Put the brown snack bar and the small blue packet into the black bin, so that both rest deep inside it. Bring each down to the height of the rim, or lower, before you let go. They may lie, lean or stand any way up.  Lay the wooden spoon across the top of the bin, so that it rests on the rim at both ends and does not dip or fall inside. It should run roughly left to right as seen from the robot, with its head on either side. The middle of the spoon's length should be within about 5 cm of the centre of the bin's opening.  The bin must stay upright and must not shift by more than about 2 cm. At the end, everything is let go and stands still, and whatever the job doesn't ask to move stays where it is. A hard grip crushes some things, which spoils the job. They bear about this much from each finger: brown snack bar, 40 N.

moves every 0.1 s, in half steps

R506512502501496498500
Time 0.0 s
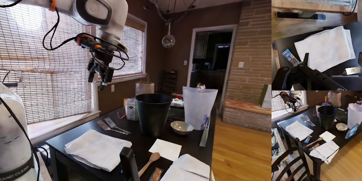C513 R455531388469595503429474566088e373467327

R513524504501494496500
R531558508502484492500
R549588511502476486500
R569624515502466482500
R579646516503460478500
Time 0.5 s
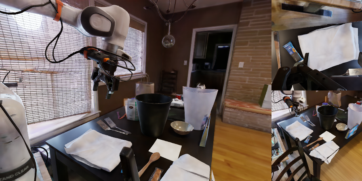C513 R462544390475597502421478557088e377466329

R585658518503456478500
R585662518503454478500
R586662518503452476500
R586660518501452475500
R585662518501452475500
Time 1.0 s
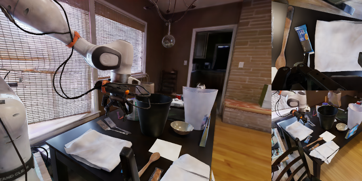C513 R476571394488599500407488535088e387463336

R583662517501452475500
R575658515500460481500
R568654511498470485500
R552632508499482491500
R541614511501490496500
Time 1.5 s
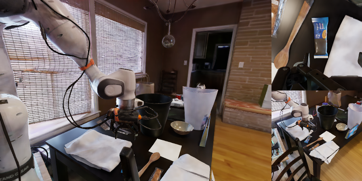C513 R488602397499600500401499513088e406463354

R529582509
R523556507
R521528507
R519510508
R514498509
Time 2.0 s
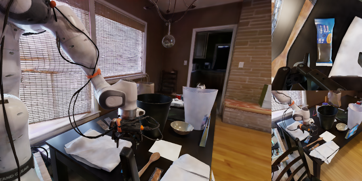C513 R490612396499600499401499512088e413465364

R512494508
R510494509
R510496507
R508496507
R505498504
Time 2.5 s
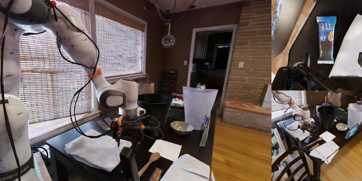C513 R491611398500600500401500512088e413465364

hold
hold
hold
hold
R501512498
R501520498
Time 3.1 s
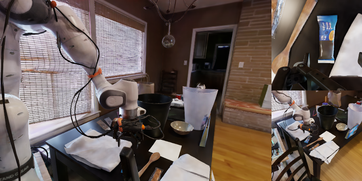C513 R491611398500600501401500512088e414466365

R502548494498500499489
R505572491498500499489
R503596490497500501482
R503612490497498501492
R505606491497498501491
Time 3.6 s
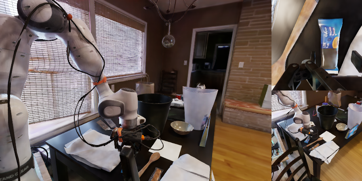C513 R491622396501600501401500512068e420470372

R506594494
R507568498
R508546502
R506524506
R504510508
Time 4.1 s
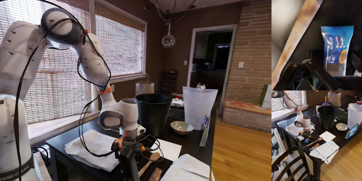C513 R492636395500600499401501511067e429477380

R502502507
R500498506
R501498504
hold
R497498501500500500460
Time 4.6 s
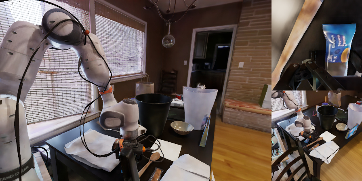C513 R493636396500600500401500511067e430477380

R497498501500500500460
R497498501500500500460
R498498499500500500460
R496490499500500500460
R497478497500500500460
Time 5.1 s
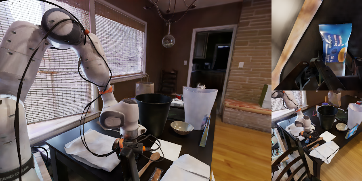C513 R493636396500600500401500511044e429477379

R497448497500500500460
R497416497500500500460
R490400497
R482394497
R476414497
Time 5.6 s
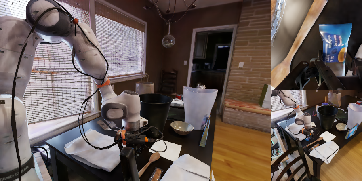C513 R495623396502600501401502510044e423472374

R475436494
R475462492496502505490
R478480491496502505490
R481490492495502503490
R483494493495502503490
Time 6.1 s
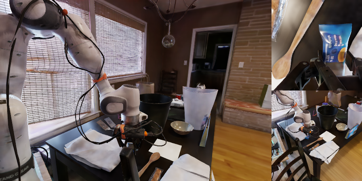C513 R494618397501600502401501510043e418468369

R485496493
R485494493
R489494495
R491494495
R494494498
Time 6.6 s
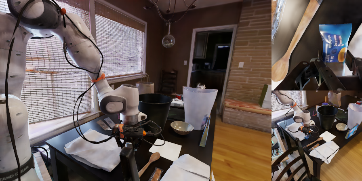C513 R493617396500600500401500511043e417468369

hold
hold
hold
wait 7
R506492506
R509480513500502500490
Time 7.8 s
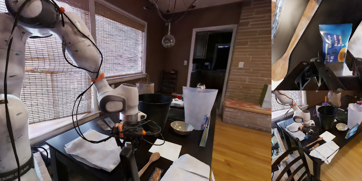C513 R492617396500600500401500511043e416467368

R518448531503504499490
R525418548505506497490
R534382567508508496490
R538356579508510494490
R541344584508510494490
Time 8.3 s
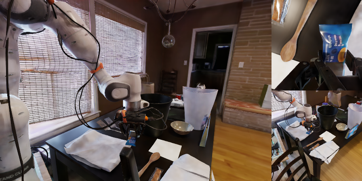C513 R497601406502600502401502515043e411465363

R540340586508510494490
R541344590508510494490
R542350593506510494490
R549362605506510494490
R554372615506510494490
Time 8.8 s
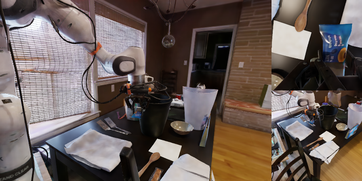C513 R504574420507600507402505521043e406463357

R562392630506510495490
R568410645506510495490
R576438662505510497490
R580460675505510497490
R585486685506510500490
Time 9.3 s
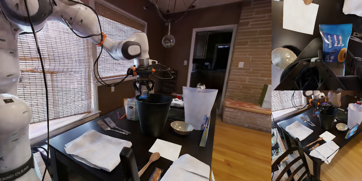C513 R514554442513599511404510528043e410465366

R588504690506510500490
R586542684506508500490
R583574677506508500490
R569610643504504501490
R555634613
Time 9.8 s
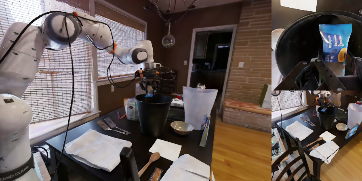C513 R526561472516598511406512533043e423478389

R542630580
R532616558508500502490
R524584543510500503490
R518558535510500503490
R514532529510500503490
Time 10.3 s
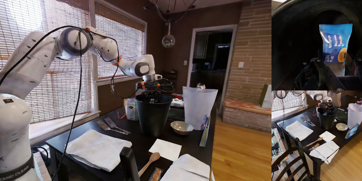C513 R530578477516598510406512533043e428487397

R510518528510500503490
R508512528510500503540
R506514527510500503540
R505516525510500503540
R505518525510500503538
